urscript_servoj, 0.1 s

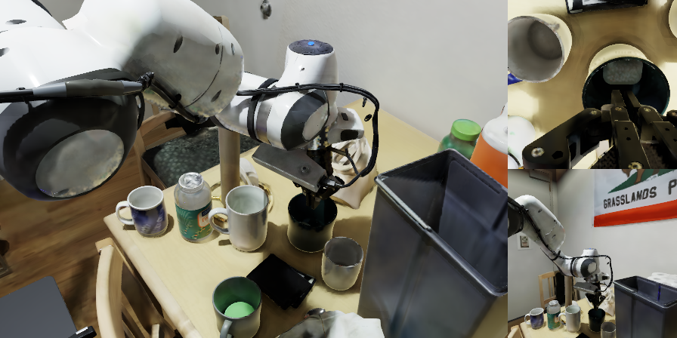R joints -15 37 22 -99 -23 136 4, 691 49 133, 9 -3 -100, -23 97 -5, 4. Camera 208 -417 782, 44 62 -65, 81 -58 0
servoj([-0.2565, 0.6376, 0.3822, -1.7208, -0.3948, 2.3785, 0.0723])
rq_move(242)

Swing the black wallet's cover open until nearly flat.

servoj([-0.2376, 0.3728, 0.2457, -2.1824, -0.6269, 2.7814, 0.3746])
rq_move(255)
